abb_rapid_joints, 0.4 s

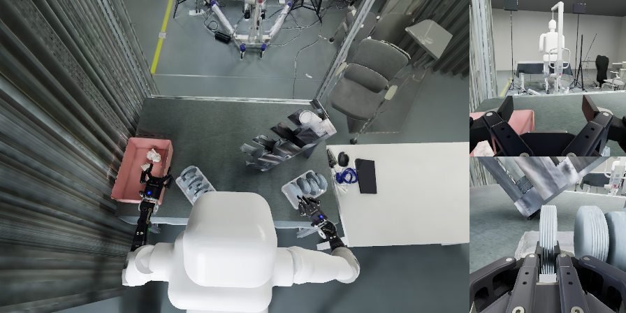R joints 3 -46 34 -54 60 -28 -49, 333 -388 56, 84 51 -17, 52 -85 0, 15. L joints 10 21 4 -93 -66 -12 13, 436 319 210, 97 -19 13, -19 -98 1, 89. Camera -15 -25 1223, 44 -1 -90, 1 -100 2
T_ROB_R: MoveAbsJ [3.1,-46.3,33.8,-54.3,59.5,-28.2,-48.7], vmax, fine, tool0;
T_ROB_R: g_MoveTo 15.3;
T_ROB_L: MoveAbsJ [10.4,20.7,3.8,-93.2,-66.5,-12.0,12.7], vmax, fine, tool0;
T_ROB_L: g_MoveTo 89.0;

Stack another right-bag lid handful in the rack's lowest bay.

T_ROB_R: MoveAbsJ [11.2,-54.7,28.8,-72.0,50.5,-24.5,-40.0], vmax, fine, tool0;
T_ROB_R: g_MoveTo 0.0;
T_ROB_L: g_MoveTo 88.3;
